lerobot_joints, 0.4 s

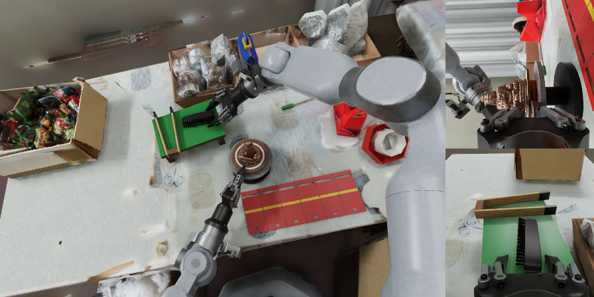R joints -151 -65 82 50 81 7 -56, 643 -40 86, 11 76 -64, 99 -14 1, 60. L joints 67 -66 12 -102 77 4 -11, 436 -93 80, 75 -67 0, -1 0 -100, 12. Camera 137 -56 851, 45 0 -89, -27 -95 -14
{"right_j1.pos": -151.1, "right_j2.pos": -65.5, "right_j3.pos": 81.7, "right_j4.pos": 50.1, "right_j5.pos": 81.4, "right_j6.pos": 7.4, "right_j7.pos": -55.6, "right_grip.pos": 67, "left_j1.pos": 66.9, "left_j2.pos": -65.9, "left_j3.pos": 11.9, "left_j4.pos": -101.9, "left_j5.pos": 76.9, "left_j6.pos": 3.5, "left_j7.pos": -10.6, "left_grip.pos": 13}

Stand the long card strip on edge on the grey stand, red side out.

{"right_j1.pos": -144.9, "right_j2.pos": -59.4, "right_j3.pos": 81.0, "right_j4.pos": 55.8, "right_j5.pos": 80.8, "right_j6.pos": 5.7, "right_j7.pos": -58.3, "right_grip.pos": 67, "left_j1.pos": 68.9, "left_j2.pos": -63.9, "left_j3.pos": 11.3, "left_j4.pos": -103.6, "left_j5.pos": 76.5, "left_j6.pos": 3.7, "left_j7.pos": -11.4, "left_grip.pos": 12}
